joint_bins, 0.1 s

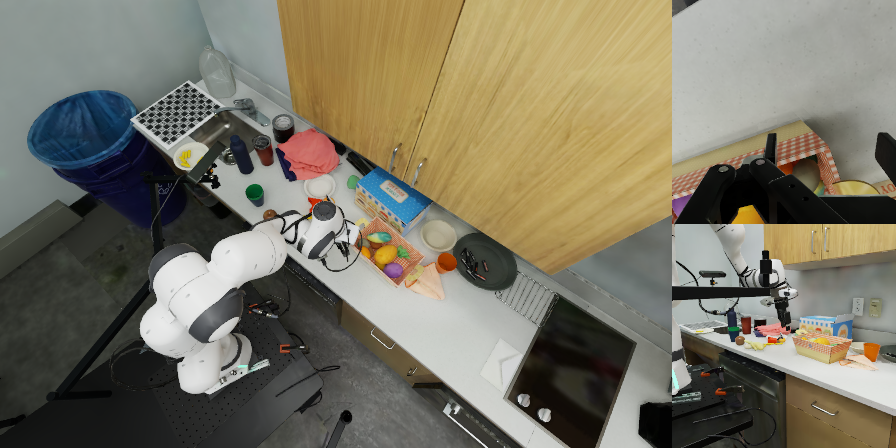R joints -28 6 32 -135 -10 152 28, 560 37 152, 18 0 -98, 27 96 5, 74. Camera 222 -325 1277, 30 35 -89, 77 -64 1

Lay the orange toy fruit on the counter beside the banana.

125 130 128 132 128 127 117 216
